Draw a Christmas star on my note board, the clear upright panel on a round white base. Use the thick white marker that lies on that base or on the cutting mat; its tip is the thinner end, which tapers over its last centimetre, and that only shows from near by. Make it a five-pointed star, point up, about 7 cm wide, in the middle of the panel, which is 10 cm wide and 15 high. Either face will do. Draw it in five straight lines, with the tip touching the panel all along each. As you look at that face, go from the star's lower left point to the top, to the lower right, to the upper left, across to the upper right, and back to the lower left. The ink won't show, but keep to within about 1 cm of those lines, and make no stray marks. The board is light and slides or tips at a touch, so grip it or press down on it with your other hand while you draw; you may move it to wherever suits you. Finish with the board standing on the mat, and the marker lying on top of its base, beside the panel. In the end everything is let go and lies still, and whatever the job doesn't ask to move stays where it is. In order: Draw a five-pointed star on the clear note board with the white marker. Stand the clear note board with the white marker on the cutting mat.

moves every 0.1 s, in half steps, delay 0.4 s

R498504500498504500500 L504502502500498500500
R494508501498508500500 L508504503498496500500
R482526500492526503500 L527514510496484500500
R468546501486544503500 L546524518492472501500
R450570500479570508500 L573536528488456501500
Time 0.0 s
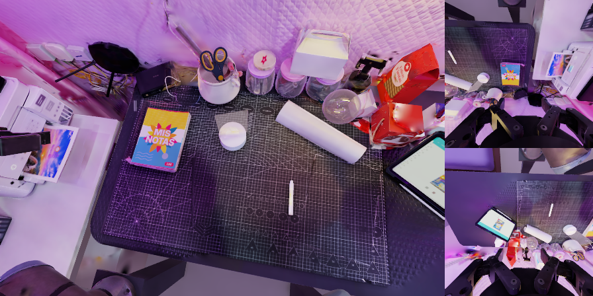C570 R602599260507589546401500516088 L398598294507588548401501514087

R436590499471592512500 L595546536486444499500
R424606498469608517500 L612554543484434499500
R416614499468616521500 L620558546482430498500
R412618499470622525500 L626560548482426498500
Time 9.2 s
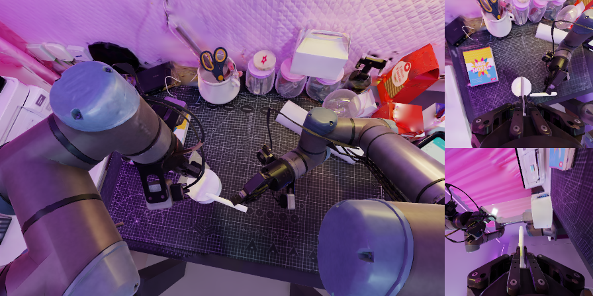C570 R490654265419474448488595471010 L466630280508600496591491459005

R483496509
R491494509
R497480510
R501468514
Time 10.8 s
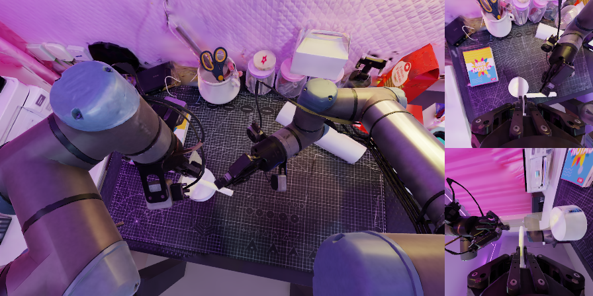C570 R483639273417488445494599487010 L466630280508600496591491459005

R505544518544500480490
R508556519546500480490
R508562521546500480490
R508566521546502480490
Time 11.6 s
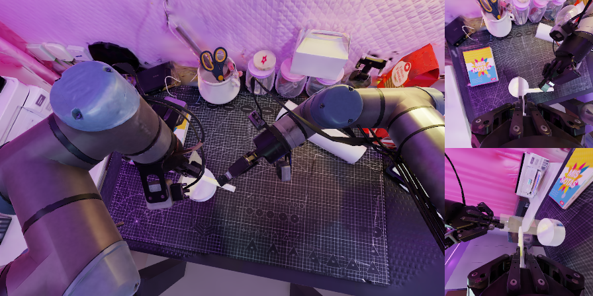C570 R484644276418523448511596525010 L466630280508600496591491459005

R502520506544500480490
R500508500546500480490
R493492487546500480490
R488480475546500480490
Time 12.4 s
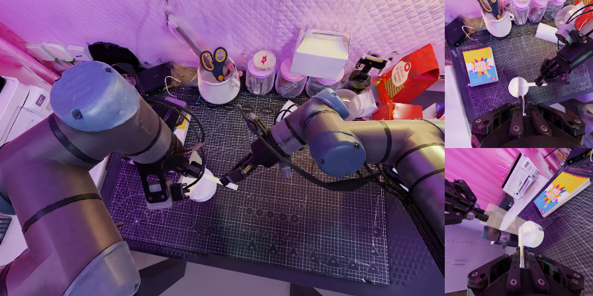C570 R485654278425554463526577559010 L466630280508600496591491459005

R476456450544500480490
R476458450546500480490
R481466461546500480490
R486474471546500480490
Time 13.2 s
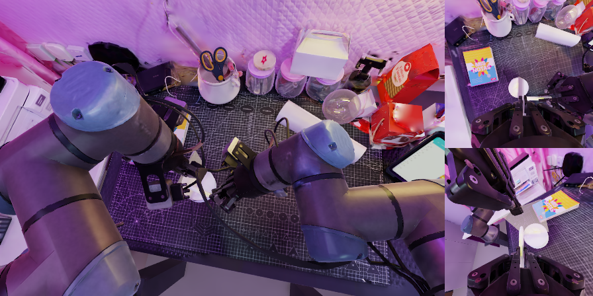C570 R481645268436576488537544582010 L466630280508600496591491459005

R520498544545500482490
R525498556546500480490
R527498562546500480490
R528498566546500480490
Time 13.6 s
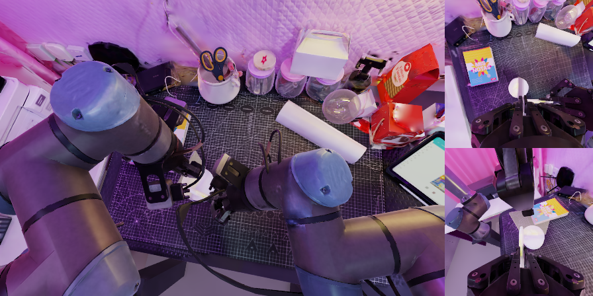C570 R480644267443582503539524589010 L466630280508600496591491459005

R527498564546500480490
R527500562544500480490
R520500550544500480490
R515500537544500480490
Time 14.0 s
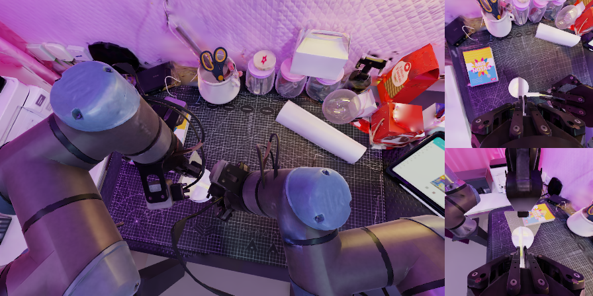C570 R483643273450584519541503591010 L466630280508600496591491459005

R508502521544500480490
R503504508546500480490
R495512490546500480490
R490520477546500480490
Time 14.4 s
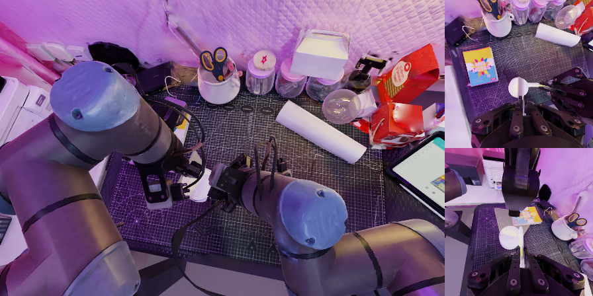C570 R486643280457583535540483590010 L466630280508600496591491459005

R483528463543500480490
R480534454539500483490
R478538450531500485490
R475540446523500490490
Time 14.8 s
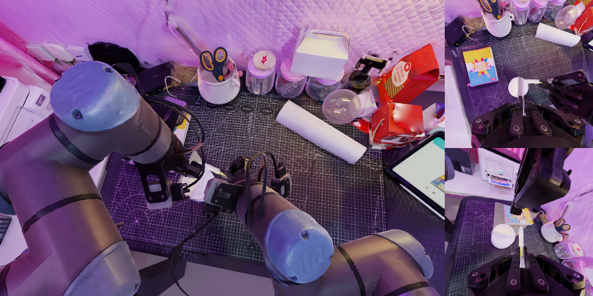C570 R487644282464578551538462585010 L466630280508600496591491459005

R478540448515500493490
R478540450510500495490
R483532459
R485524469
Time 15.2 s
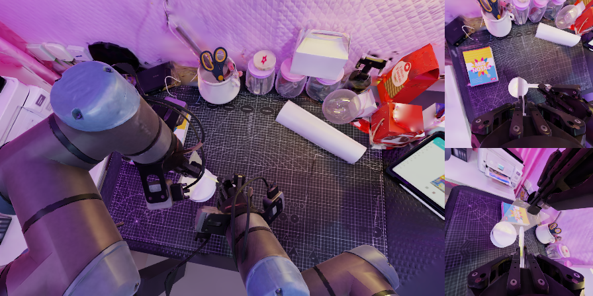C570 R485648277469571564534446577010 L466630280508600496591491459005

R496516478
R505510484
R525506482
R540504479
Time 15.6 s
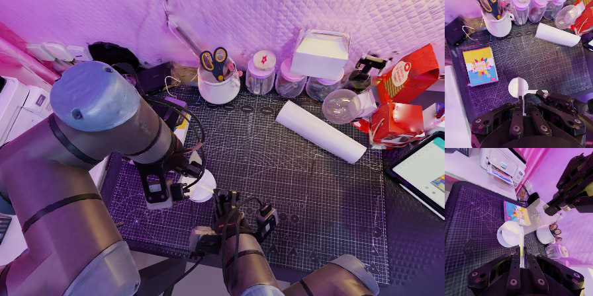C570 R482652271471568567533441574010 L466630280508600496591491459005

R543500480
R539500485
R527500490
R518502495
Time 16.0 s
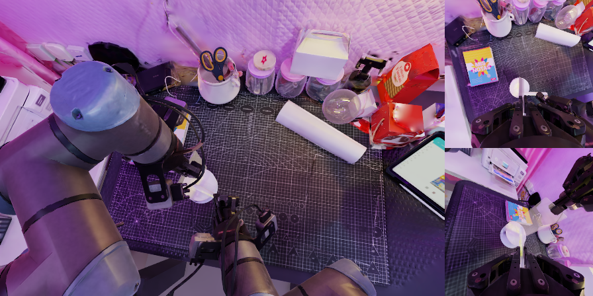C570 R482654268471568567533441574010 L466630280508600496591491459005

R510502497
R506502498
hold
hold
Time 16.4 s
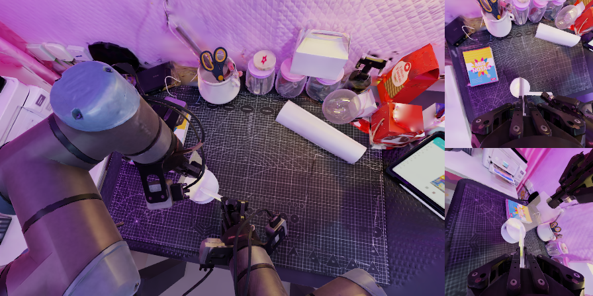C570 R487653266471568568533441573010 L466630280508600496591491459005

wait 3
R498504500498498500490 L500504500500502500495
R498506500498496500490 L500506500500504500495
R494520501496486502490 L500518500500518502495
R492536501492476503490 L500532500502530502495
R484556503488462505490 L500550500502546502495
R476572504484452505490 L502564500504560502495
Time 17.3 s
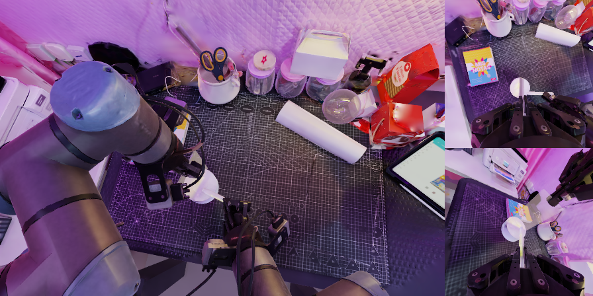C570 R488654266471568567533441574010 L466630280508600496591491459005

R467584511482444505490 L502576498504570502495
R461592513482438504490 L502582498504576502495
R454596522480436504490 L500584498504580502495
R448596528480436502490 L500586500504582502495
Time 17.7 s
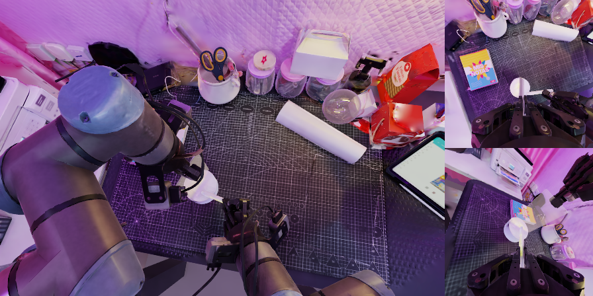C570 R487658266464570562526444578010 L466633280507600496586492449005

R449590532482440502490 L500582500504574502495
R451586534484446501490 L500578500504568502495
R460576531488460501490 L500566500502552502495
R470566527492472501490 L500556500502536500495
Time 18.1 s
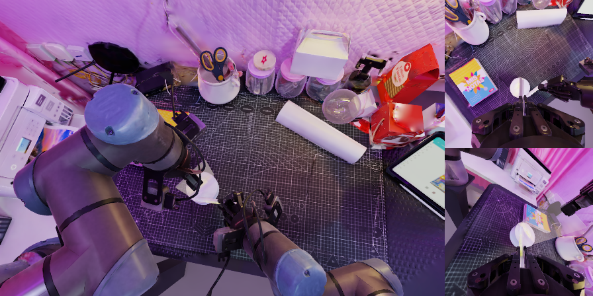C570 R483669267450574545506451587010 L466642280505600496566494426005

R480556522494482501490 L500542500500522500495
R486550519496490500490 L502532500500512500495
R491540517 L502522500500506500495
R493530515 L500514498
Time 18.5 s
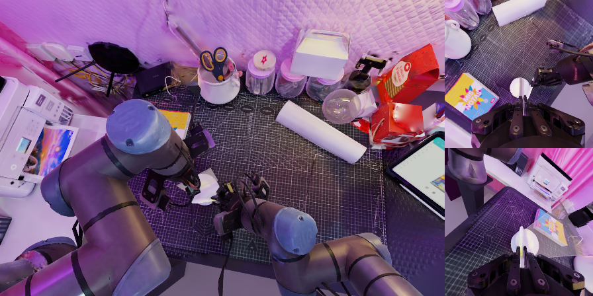C570 R477679271441576528486457589010 L466651280504600496543495410005

R495520510 L500510498
R497512508 L500506498
R498506504 L500504498
R498502504
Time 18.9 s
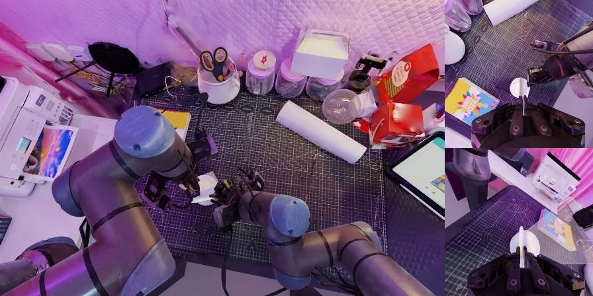C570 R475685273440577523481459589010 L466655280503600496536495407005

hold
hold
hold
L502500500500500500540
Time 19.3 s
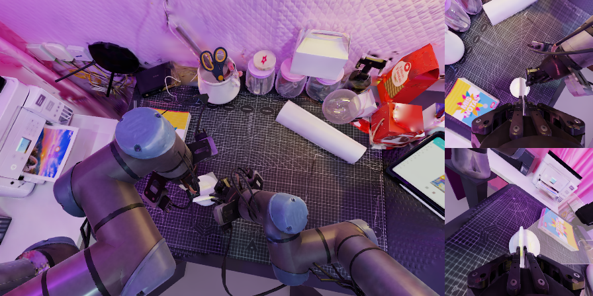C570 R475687274440577522481459589010 L466656280503600496536495407005

L500500502500500500540
R500502498500500500514 L500500502500500500540
R500502498500500500509 L500500502500500500540
R500504498500500500509 L500500500500500500540
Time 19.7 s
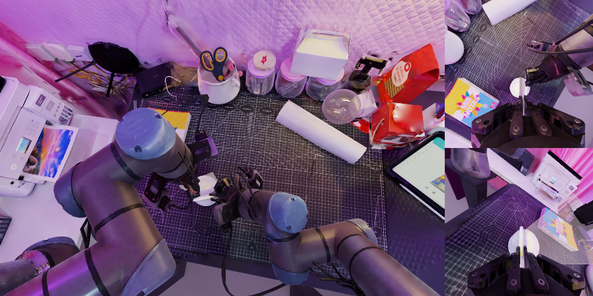C570 R475687275440577523481459589010 L466656280503600496536495407005

R500504498500500500509 L500498500500500500533
R504500496 L500488500500500500518
R508496495 L500478500500500500515
R523474488 L500456500500500500514
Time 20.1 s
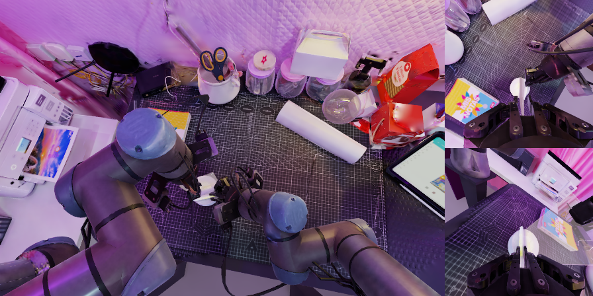C570 R474687275440577523481459589015 L466657280503600496536495407034

R541450485 L500436500500500500507
R562422475 L500418500
R580398469 L500406500
R586394467500500500531 L498406500
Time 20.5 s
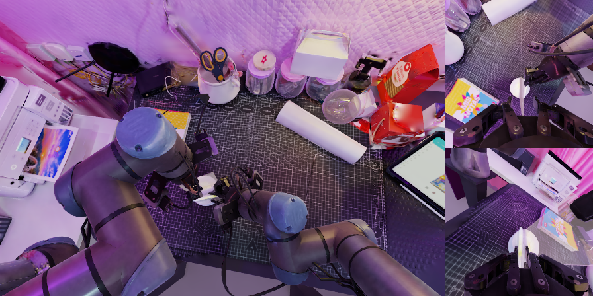C570 R475687274440577523481459589019 L466656280503600496536495407057

R584396467500500500531 L498412500
R566420472500500500531 L498432498
R548442478500500500530 L498450498
R529464486500500500516 L498470498
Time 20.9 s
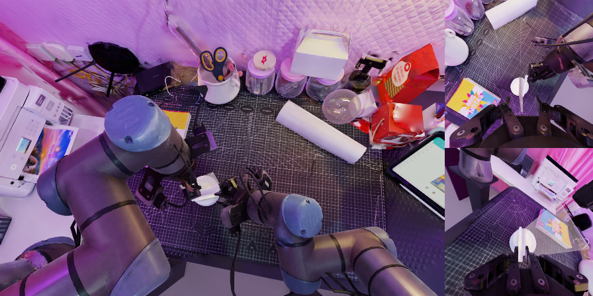C570 R481679272440577523481459589019 L467647280503600496536495407060

R517480491 L498482498
R510490495 L500490500
R506496498 L500494500
hold
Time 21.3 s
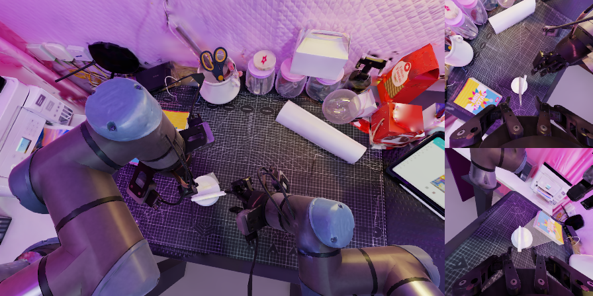C570 R489669269440576523481458589049 L467638280503600496536495407060

hold
hold
hold
hold
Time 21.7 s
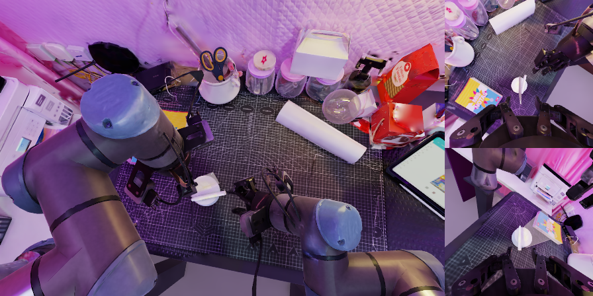C570 R491667268440576523481458589050 L467637280503600496536495407060

hold
hold
hold
hold
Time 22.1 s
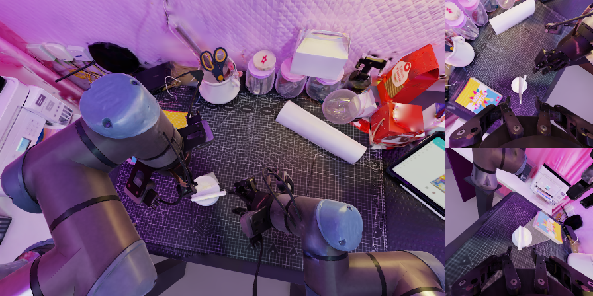C570 R491667268440577523481458589050 L466636280503600496536495407060

hold
hold
hold
hold
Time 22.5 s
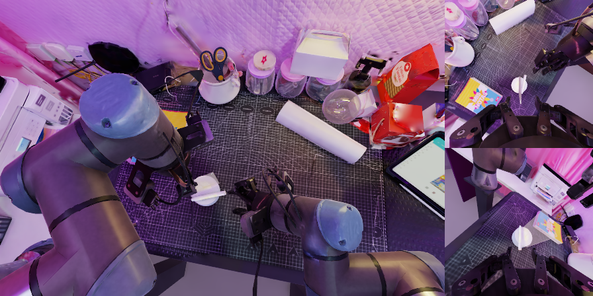C570 R491667268440577523481458589050 L466636280503600496536495407060

hold
hold
hold
hold
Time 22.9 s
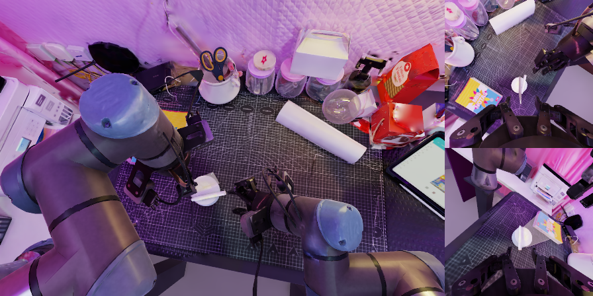C570 R491667268440576523481458589050 L466636280503600496536495407060

done
